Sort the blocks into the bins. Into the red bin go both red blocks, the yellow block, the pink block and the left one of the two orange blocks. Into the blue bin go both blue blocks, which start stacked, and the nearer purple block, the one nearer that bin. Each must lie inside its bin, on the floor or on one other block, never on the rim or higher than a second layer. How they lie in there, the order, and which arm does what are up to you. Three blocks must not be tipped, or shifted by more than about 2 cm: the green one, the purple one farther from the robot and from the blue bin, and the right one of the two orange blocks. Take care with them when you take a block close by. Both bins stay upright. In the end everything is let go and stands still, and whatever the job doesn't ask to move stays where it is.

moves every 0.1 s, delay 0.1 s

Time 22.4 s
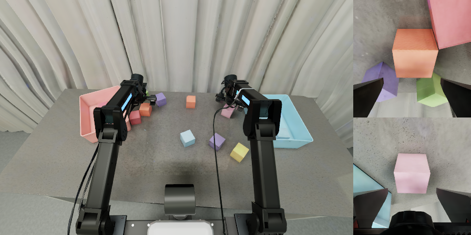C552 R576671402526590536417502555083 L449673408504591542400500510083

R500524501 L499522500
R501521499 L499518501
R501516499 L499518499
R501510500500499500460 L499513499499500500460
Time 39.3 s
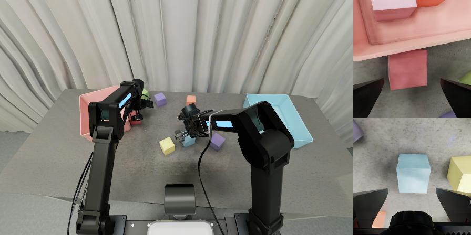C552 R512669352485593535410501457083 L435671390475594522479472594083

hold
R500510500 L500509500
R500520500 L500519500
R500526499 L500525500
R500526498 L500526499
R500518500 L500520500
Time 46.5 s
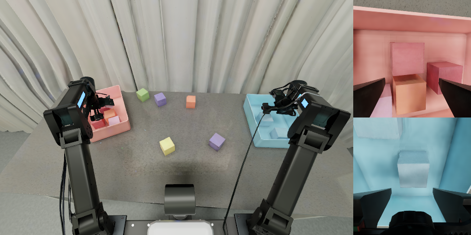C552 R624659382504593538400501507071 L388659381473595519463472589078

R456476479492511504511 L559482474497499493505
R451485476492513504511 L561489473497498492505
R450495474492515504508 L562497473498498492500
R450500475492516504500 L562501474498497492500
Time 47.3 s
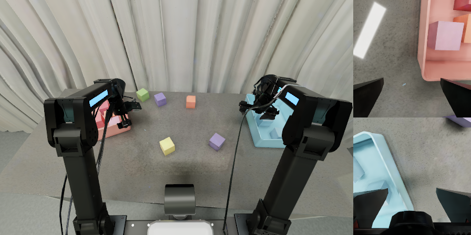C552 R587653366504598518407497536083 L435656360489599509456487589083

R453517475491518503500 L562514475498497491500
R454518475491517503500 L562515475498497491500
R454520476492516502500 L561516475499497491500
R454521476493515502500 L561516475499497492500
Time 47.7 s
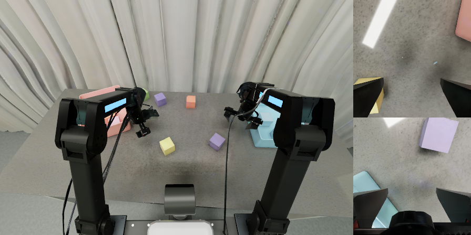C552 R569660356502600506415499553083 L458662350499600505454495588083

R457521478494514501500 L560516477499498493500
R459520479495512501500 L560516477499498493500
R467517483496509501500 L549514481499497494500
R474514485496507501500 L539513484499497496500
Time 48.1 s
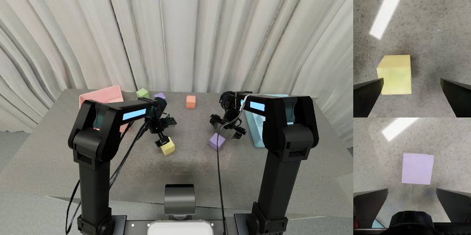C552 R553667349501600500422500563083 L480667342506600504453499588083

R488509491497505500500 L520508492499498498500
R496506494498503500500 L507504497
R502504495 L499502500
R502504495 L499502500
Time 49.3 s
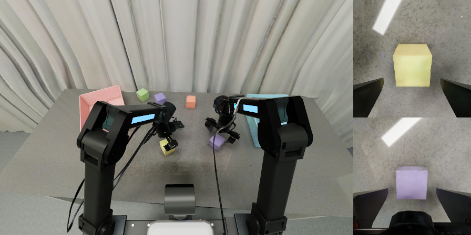C552 R550669347500600499425501566083 L485669340507600504451500587083

hold
R500510500 L499510499
R500520501 L498520498
R500524502 L498524498
R500522503 L500521501
R500515504 L501515503
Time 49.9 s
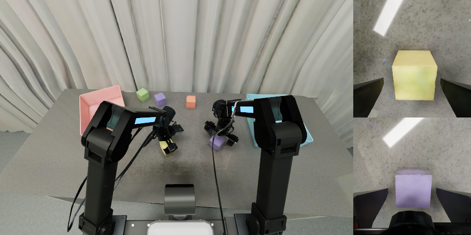C552 R550677346501600498425502566083 L484677339507600503451501587083

R500511503 L500511502
R501505503501500500460 L500506501501500500460
R501503502501500500460 L500503501501500500460
R501501502501500500460 L500501500500501500460
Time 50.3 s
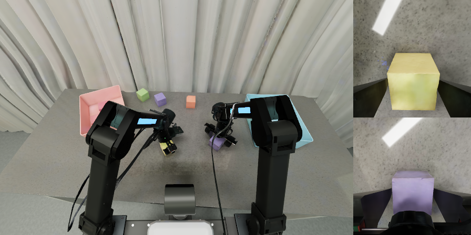C552 R550680346501600498425502566054 L484680339507600504451500587052

R500500502501500500460 L500500500500500500460
R500500502501500500460 L500500500500500500460
R500500502501500500460 L500500500500500500460
R500500502
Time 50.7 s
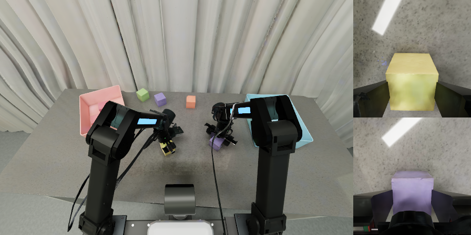C552 R550680346501600498425502566054 L484680339507600504451500587052

hold
hold
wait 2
R500487500 L498484501
R500475500 L496468501
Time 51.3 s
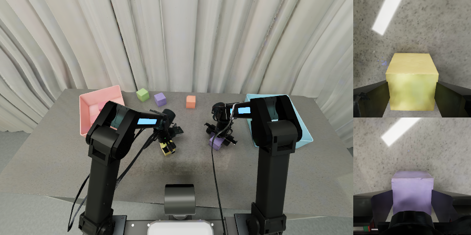C552 R550679346501600498425502566054 L484679339507600504451500587052

R511462503505503500490 L479453508501495500490
R521457505509506501490 L464450513501489500490
R537461506508509500490 L448456516500484501490
R546466507505511500490 L443462516499481501490
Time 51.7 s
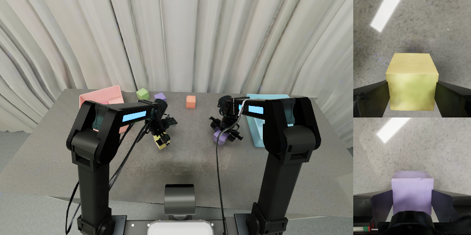C552 R557665349500600507430495572054 L473662344507600506441500580052

R550469508501513500490 L441465517499479501490
R551468509500514500490 L441464517500477501490
R549468508500515500490 L441464517500475501490
R549470506499516500490 L441465517500474501490
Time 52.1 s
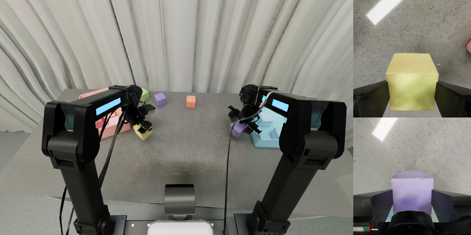C552 R577653354502599510445493583054 L450650351506600507420500560052

R549471506499518501490 L439468517500472501490
R549471506499519501490 L439472516499472501490
R550474505498519501490 L437477516498472501490
R550476505498518502490 L437480516498472501490
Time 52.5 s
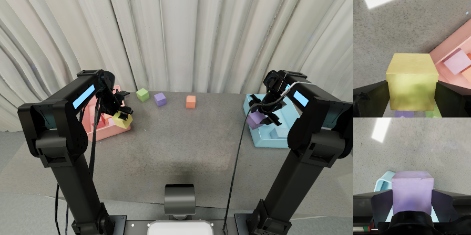C552 R597642359504599510466492594054 L427638358503600509404500528052

R548489504498516502490 L435488517498472501490
R545500504499515502490 L435495517498472501490
R533522504499514502490 L439513515498474501490
R523537504499513502490 L443528513498475500490
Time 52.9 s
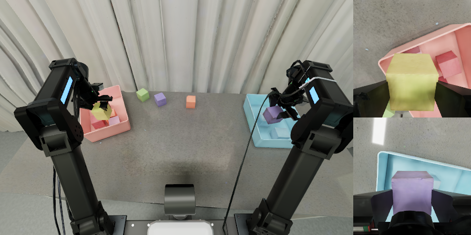C552 R616642362505600508487493599054 L402637366500600510400500493052

R511550504497512503490 L458547510498478500490
R504556504496512504490 L470557507499479501490
R501556502495509504490 L485563507500484502490
R499553501494506504490 L491564507501487502490
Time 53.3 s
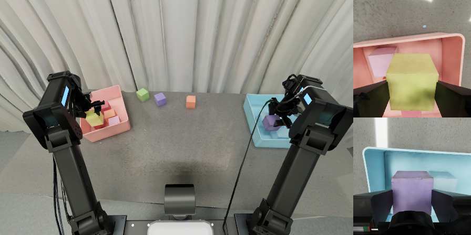C552 R618662362502600501500499600054 L391658368499600506405501468052

R499540502497503503490 L494553505501492502490
R500529502 L495541505502496502490
R501517503 L495526505502498503490
R500514501 L496518504
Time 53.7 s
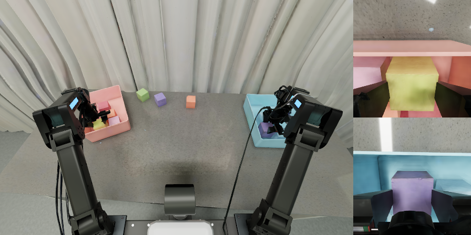C552 R619675362500600498503502600054 L390675368499600507408502462052

R498509500500500501519 L497509502500500502520
R498505500500500501519 L498504501500500502520
R498502500500500501516 L498501501500500502517
R498502500 L498501501
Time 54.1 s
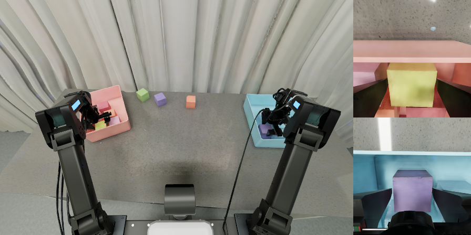C552 R619677362500600498503502600071 L390677369499600507408501462071

R498502500 L498500501
R498501500
hold
hold
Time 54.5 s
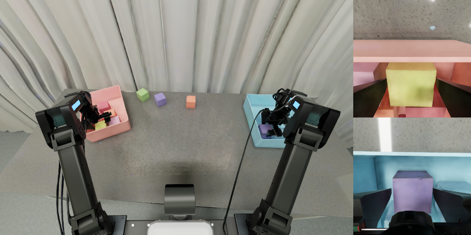C552 R618677362500600498503502600071 L390677369497600507408500462071

hold
hold
R499484499 L499486499
R499468498 L499472498
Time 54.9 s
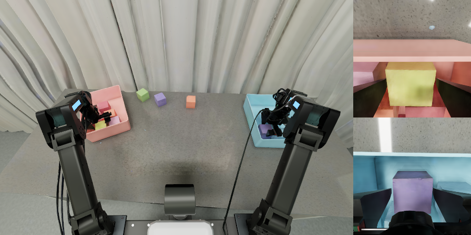C552 R618677362499600497503503600071 L390677369497600507408500462071

R497450485 L494451493
R496439473 L488439489
R494444457500500499513 L480440479500500500513
R493453449500500499513 L476447471499500499513
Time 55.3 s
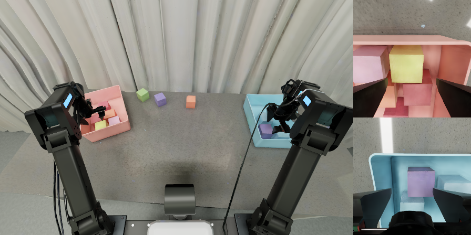C552 R617657353499600498504502600076 L386658366496600508408499461076

R494466454500500500508 L477462470499501499507
R496474464 L481473474
R498487480 L491486486
R499494493 L498494495
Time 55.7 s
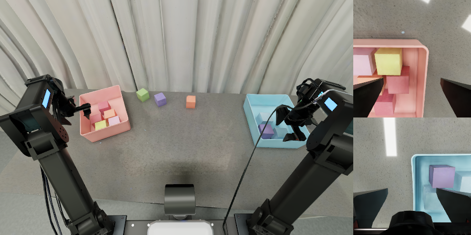C552 R615647339499600498505502600083 L378647356496600507408499461083

R500498500 L502497499
R500498501 L502497500
R500497501 L502497500
R500498501 L502497500
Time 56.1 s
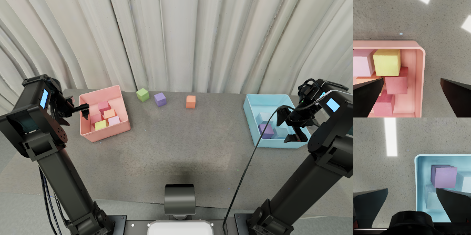C552 R615646339499600498504502600083 L378647356496600506408499461083

L502498500
L501498500
hold
hold
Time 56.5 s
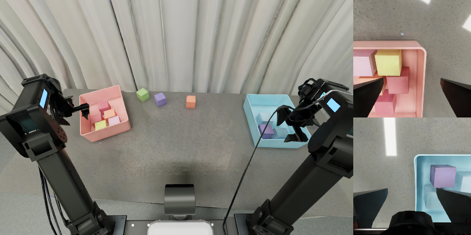C552 R615646339499600498504502600083 L379647356497600507408500462083

hold
hold
hold
hold
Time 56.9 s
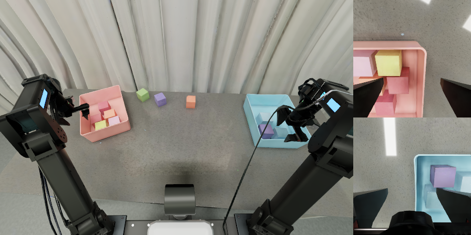C552 R615646339499600498504502600083 L379647356497600507408500462083

hold
hold
hold
hold
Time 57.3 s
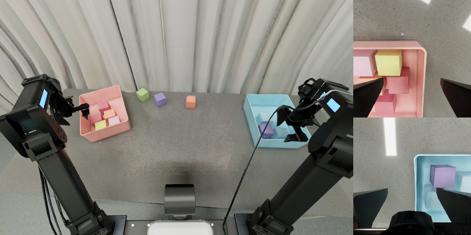C552 R615646339499600498504502600083 L379647356497600507408500462083

hold
hold
hold
hold
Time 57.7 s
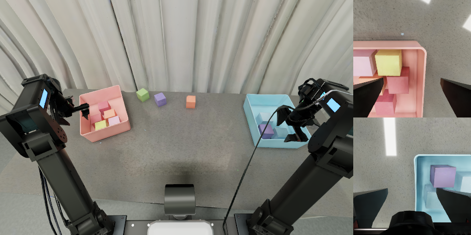C552 R615646339499600498504502600083 L379647356497600507408500462083

done
